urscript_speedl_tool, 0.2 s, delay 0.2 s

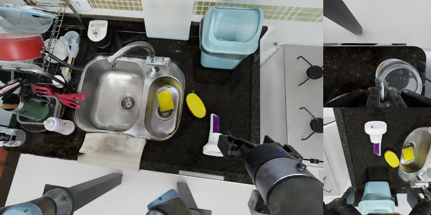R 179 460 38, 7 88 46, -99 0 16, 88. L -737 783 66, 1 100 0, -99 1 13, 6. Camera 887, -6 97 24, 100 6 0

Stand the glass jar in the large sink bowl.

speedl(in_tool([0.000, 0.000, 0.000, 0.00, 0.00, 0.00]), a=5) # right
rq_move(0) # right
speedl(in_tool([-0.005, -0.008, -0.006, 0.01, -0.02, 0.01]), a=5) # left
rq_move(255) # left
